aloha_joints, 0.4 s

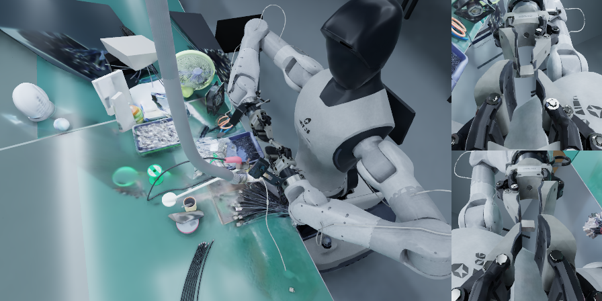R joints 30 -18 -36 -135 67 -20 25, 260 -5 287, 0 100 0, 45 0 -89, 12. L joints 143 22 -127 -135 -58 -36 -15, 260 20 287, 1 -100 0, -46 0 89, 19. Camera 621 552 1121, -20 -55 -81, -94 34 0
[2.493, 0.378, -2.212, -2.348, -1.009, -0.637, -0.255, 0.15, 0.530, -0.312, -0.629, -2.357, 1.166, -0.347, 0.438, 0.09]

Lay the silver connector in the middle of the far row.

[2.491, 0.376, -2.213, -2.357, -1.012, -0.625, -0.255, 0.00, 0.529, -0.311, -0.629, -2.355, 1.165, -0.345, 0.441, 0.00]
